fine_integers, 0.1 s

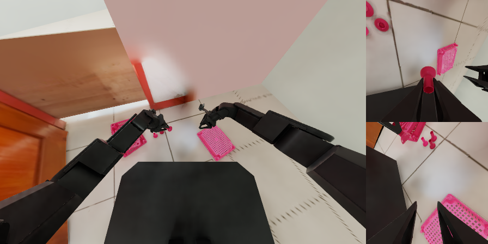R 523 -92 202, -16 61 -78, 85 -31 -42, 39. L 507 124 205, 11 -54 -84, 36 -76 54, 18. Base. Camera 220 25 769, 50 0 -87, 0 -100 0
52290,-9211,20152,-21111,-12948,-2570,3906,50652,12368,20521,25070,5134,-51,1774,0,0,0

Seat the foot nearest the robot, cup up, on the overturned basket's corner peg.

51886,-8885,22166,-20291,-11779,-2979,4210,50257,10847,22417,24070,4390,-59,0,0,0,4
